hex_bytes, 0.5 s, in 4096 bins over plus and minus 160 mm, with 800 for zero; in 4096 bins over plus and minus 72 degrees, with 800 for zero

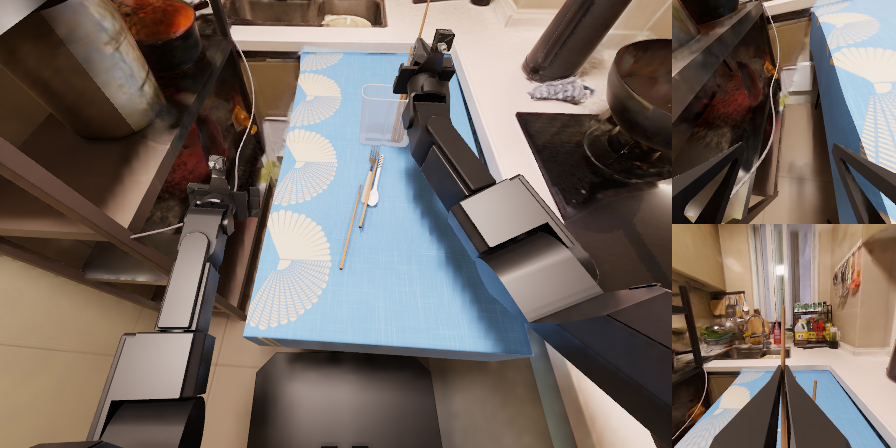R 167 287 583, 0 -28 96, 100 5 2, 4. L -248 513 391, -9 52 85, 99 14 2, 99. Base. Camera 540, 0 86 50, 100 0 0

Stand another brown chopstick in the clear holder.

57081070A7FF7DC7EBCB2800800800800800800023800800800
